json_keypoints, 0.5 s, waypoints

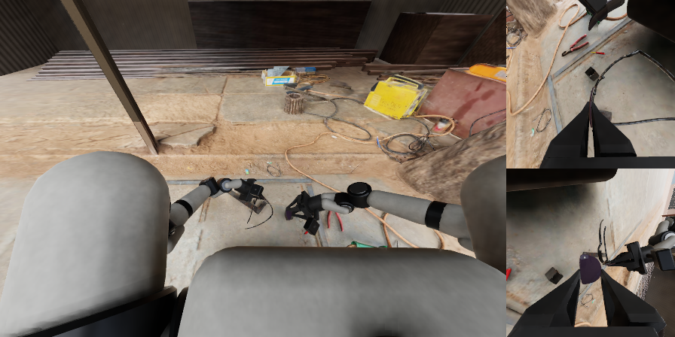R 387 -90 203, 12 71 -70, 26 65 71, 32. L 480 22 161, -5 -77 -64, -82 39 -41, 3. Base. Camera 63 58 776, 70 1 -72, 1 -100 0
{"right": {"points": [372.6, -174.5, 286.8, 380.2, -106.5, 184.8, 393.7, -72.5, 221.7]}, "left": {"points": [485.3, 114.5, 237.3, 470.0, 26.9, 155.8, 489.2, 17.7, 165.4]}, "base": [0.0, 0.0, 0.000]}

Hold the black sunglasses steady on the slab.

{"right": {"points": [381.3, -138.7, 286.5, 386.4, -59.9, 193.9, 390.1, -34.2, 224.8]}, "left": {"points": [483.3, 123.0, 243.0, 461.2, 33.3, 165.8, 476.3, 23.9, 174.9]}}
